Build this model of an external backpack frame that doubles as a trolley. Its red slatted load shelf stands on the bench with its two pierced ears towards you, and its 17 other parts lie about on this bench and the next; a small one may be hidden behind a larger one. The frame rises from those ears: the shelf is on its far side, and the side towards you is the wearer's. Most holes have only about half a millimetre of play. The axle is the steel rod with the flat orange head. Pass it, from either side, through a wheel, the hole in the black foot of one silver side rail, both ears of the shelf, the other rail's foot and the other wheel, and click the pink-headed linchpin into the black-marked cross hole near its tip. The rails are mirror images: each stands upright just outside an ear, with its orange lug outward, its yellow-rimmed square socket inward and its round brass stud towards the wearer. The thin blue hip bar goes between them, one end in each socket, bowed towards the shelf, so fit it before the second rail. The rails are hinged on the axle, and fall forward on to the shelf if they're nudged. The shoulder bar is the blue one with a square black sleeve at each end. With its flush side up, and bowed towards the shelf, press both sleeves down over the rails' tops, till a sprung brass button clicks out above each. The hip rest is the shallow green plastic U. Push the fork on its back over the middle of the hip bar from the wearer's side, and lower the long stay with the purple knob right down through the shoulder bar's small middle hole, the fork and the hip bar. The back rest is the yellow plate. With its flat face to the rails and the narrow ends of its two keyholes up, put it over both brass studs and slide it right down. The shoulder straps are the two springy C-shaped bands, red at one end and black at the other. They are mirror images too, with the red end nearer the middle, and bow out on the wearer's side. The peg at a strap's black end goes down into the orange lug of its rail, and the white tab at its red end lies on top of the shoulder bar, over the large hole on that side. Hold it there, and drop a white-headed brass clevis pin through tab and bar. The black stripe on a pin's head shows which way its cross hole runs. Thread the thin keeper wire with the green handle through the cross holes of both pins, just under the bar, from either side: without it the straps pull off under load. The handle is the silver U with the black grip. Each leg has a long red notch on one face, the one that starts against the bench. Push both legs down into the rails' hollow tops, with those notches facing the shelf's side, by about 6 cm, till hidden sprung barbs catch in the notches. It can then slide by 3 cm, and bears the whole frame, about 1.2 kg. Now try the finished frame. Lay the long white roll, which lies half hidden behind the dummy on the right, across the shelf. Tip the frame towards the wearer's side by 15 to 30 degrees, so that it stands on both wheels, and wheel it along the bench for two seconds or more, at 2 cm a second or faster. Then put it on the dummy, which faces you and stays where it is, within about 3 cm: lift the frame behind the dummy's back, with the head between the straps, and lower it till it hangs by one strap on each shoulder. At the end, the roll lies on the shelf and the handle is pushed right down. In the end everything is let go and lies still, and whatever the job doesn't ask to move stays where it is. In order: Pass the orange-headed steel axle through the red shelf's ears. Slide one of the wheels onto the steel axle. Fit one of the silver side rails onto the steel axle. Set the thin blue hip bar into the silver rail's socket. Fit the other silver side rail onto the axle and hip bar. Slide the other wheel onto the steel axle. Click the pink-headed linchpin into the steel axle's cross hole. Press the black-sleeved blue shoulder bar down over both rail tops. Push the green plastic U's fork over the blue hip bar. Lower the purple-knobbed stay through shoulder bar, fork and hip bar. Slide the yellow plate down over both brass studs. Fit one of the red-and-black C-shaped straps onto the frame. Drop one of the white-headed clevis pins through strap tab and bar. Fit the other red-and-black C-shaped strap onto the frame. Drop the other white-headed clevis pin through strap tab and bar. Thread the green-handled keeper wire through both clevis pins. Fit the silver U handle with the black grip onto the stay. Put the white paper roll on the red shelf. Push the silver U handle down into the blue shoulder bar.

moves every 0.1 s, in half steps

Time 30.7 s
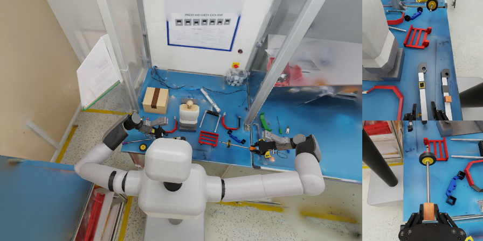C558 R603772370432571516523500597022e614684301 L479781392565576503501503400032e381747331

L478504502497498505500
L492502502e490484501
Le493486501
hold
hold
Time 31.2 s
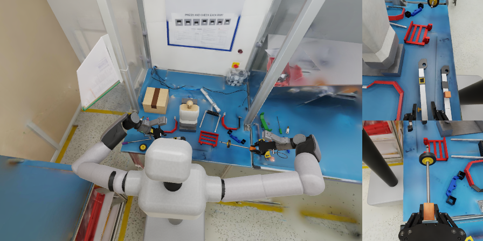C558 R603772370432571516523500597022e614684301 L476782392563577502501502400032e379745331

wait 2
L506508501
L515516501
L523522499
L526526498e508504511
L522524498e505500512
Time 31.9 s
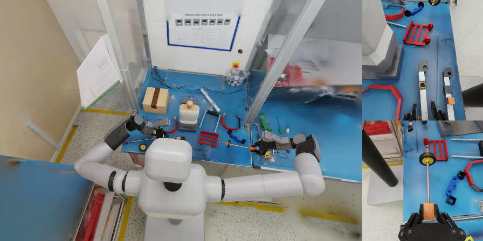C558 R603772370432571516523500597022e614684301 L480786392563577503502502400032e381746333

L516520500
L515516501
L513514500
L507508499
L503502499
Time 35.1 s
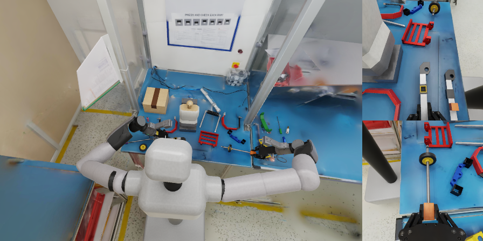C558 R607785369432571516522500597022e616691307 L483789392564577502501502400014e382747334

R485516499
R492506498
hold
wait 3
L500484500
L500466500
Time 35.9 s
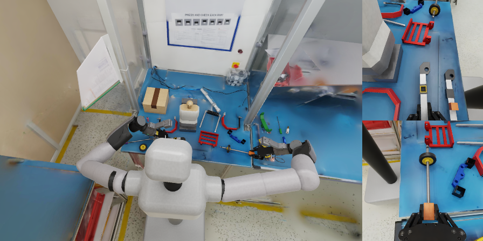C558 R606786369431571515522501597022e616692307 L483788392563578502502501400014e382747335

L502442501
L504424502
L518440501515510501490
L533462497529520502490e498476524
L552470487539532503490e503476529
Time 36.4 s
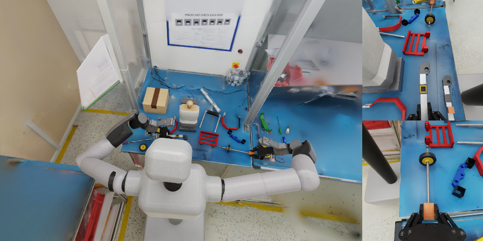C558 R606786369431571515522501597022e616692307 L487777392562578507493514401014e383743339

L559468488547538505490
L565464485550542504490
L567464482550542504490
L565464481550540504490
L565464481549542502490
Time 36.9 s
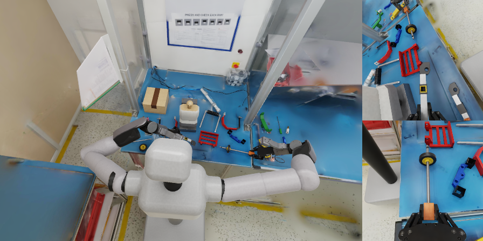C558 R606787369431571515522501597022e616692307 L501771390562576520460553425014e387741347

L562466481549542502490
L561468483549542502490
L562468481549542502490
L560470482547542501490
L556470480547542501490
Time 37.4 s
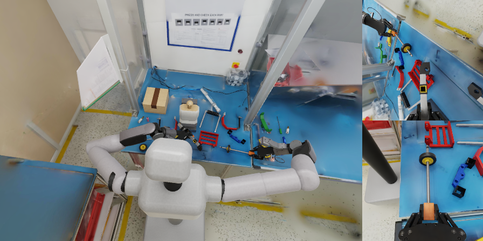C558 R605787369431571515522501597022e616692307 L516764387570566527439575475014e392740353

L552472483547540501490
L552474483548540499490
L552476483547542498490
L552480483546542500490
L553480486545542497490
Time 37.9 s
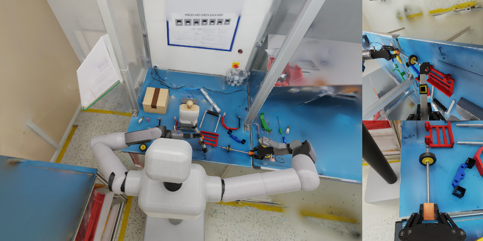C558 R605787369431571515522501597022e616692307 L530759383581553526441574532014e397738358

L554482484542544498490
L552486487541546500490
L552484487542546498490
L550486488542546498490
L548486487541546500490
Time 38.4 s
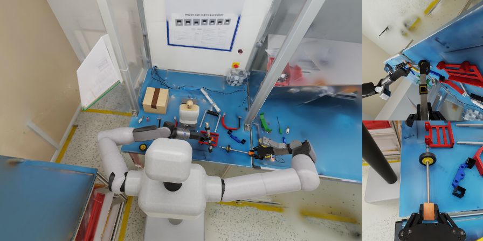C558 R605787369431571515522501597022e616692307 L543756380589545509466553578014e405734365

L546484491541546500490
L544484490541546500490
L541486491540546501490
L540490490540548501490
L540492490540548501490
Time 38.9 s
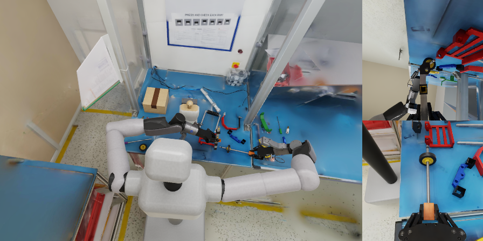C558 R605787369431571515522501597022e616692307 L553755377588546486505519598014e417726373

L535498494536540501490
L532500495531534501490
L519516499515518501490
L506526501504504500490
L499536502
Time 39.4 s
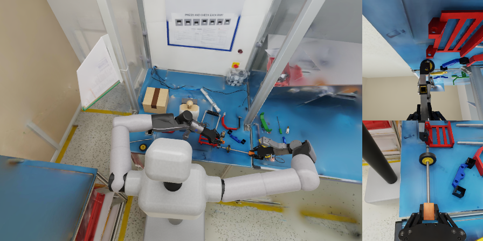C558 R605787369431571515522501597022e616692307 L558759376584550478524502597014e425720376

L498538499
L500532500
L500524500
L500508500
hold
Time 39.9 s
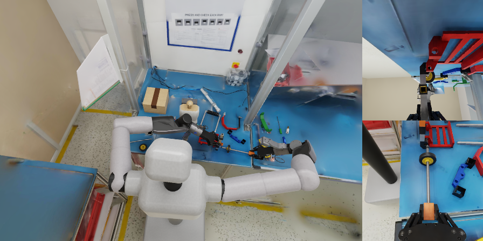C558 R605787369431571515522501597022e616692307 L557766377584550478524502597014e425723376

L502494496
L502494496
L501494498
L501494498
L502494496
L502494496
L501494498
L501494498
L502494496
L502494496
L501494498
L499494502498500499490
L496494507496500500490
L496494512495498502490
L495494513
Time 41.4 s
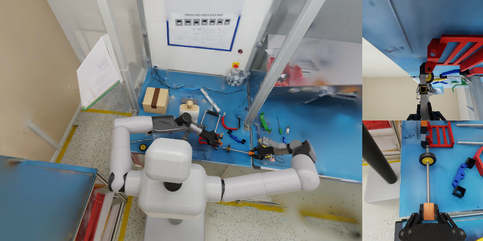C558 R605787369431571515522501597022e616692307 L557767378583551478523505597014e425723376

L496492507
L498492504
L500492500
L502492501
L500492500
L500492500
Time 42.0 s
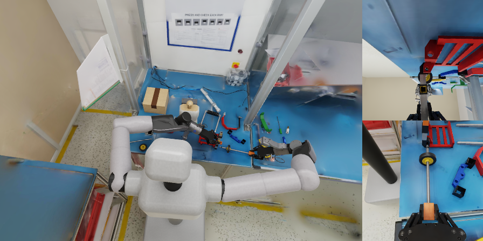C558 R605787369431571515522501597022e616692307 L556767379583551478522505597014e425722376

L501492498
L501492498
L501492498
L501492498
L501494498
hold
L500498500
L500500500
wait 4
L500502500
L499504502
L499504502
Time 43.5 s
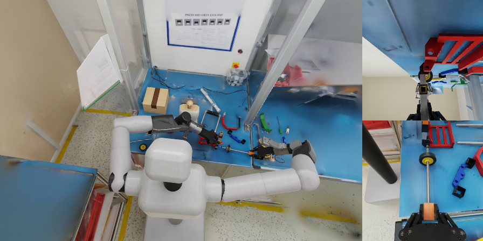C558 R605787369431571515522501597022e616692307 L556766379584550478523505597014e425722376

L500504500
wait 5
R490502501
R479504505
R485502503
R495500502
